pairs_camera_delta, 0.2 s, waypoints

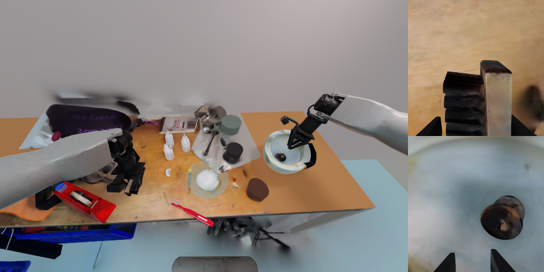R 395 43 655, -35 76 55, 43 -39 81, 24. L -288 197 595, -1 85 52, -100 -3 3, 44. Base. Head 0 48. Camera 656, 0 -66 -75

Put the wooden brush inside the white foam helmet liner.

R: position x=+1 y=-4 z=-3 rotation rx=+0.1 ry=+0.0 rz=+0.0 grip=+1 | L: position x=-1 y=+1 z=-1 rotation rx=-0.2 ry=+0.0 rz=+0.0 grip=-8 | base forward=+0 left=+0 turn_left=+0.0
